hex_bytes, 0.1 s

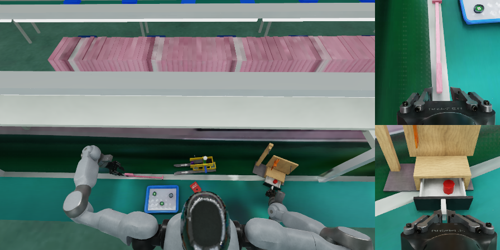R 554 1343 396, 30 72 63, 90 0 -44, 9. L -474 1314 507, 41 91 -3, -7 0 -100, 33. Camera 1383, -1 82 57, 100 2 0

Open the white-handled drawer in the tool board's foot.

7DD8047DE800800800FFF800800800800800800A9E
